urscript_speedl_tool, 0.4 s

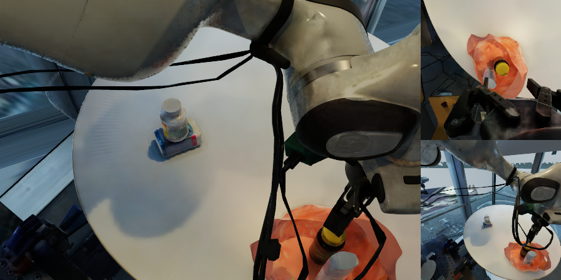R 215 586 275, 0 100 0, 67 0 74, 80. Camera 776, 0 82 57, 100 0 0

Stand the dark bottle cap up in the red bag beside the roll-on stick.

halt
